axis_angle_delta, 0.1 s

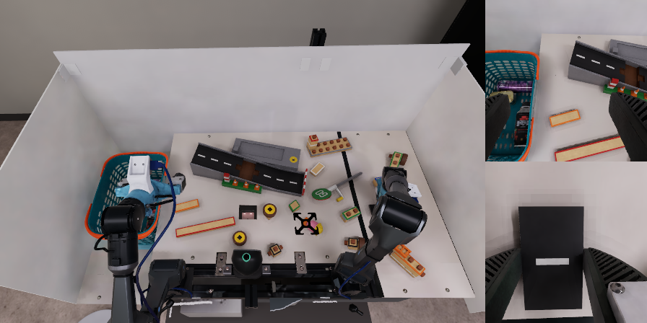R 232 -479 25, -4 -26 -97, -100 -5 5, 56. L 205 290 325, 78 -1 -62, 1 -100 2, 94. Camera -196 35 1006, 56 2 -83, 0 -100 -2

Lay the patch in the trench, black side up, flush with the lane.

right position: 4.0 1.6 3.9; rotation: -0.03 -0.42 0.91 6.1; gripper: 1.5
left position: 0.0 0.0 0.0
